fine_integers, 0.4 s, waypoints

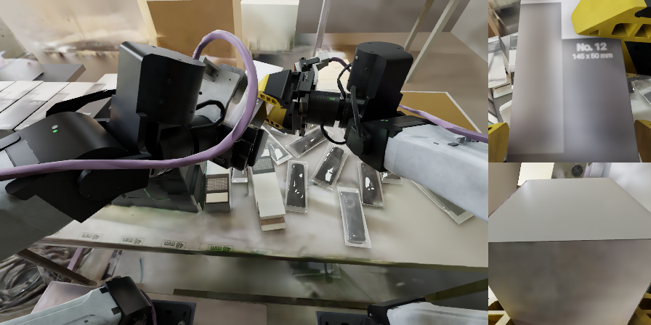R 330 -1 298, 28 96 -7, 26 -15 -95, 47. L 274 45 283, 76 -40 -51, -47 -88 -1, 87. Camera -17 -1 550, 62 7 -78, 6 -100 -4
33036,-136,29814,-16621,-126,-4423,4748,27400,4485,28328,24674,-6183,14130,8673

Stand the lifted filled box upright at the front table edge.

33000,-197,29647,-16640,-207,-4540,4316,26380,5053,28882,24715,-6148,14030,8790
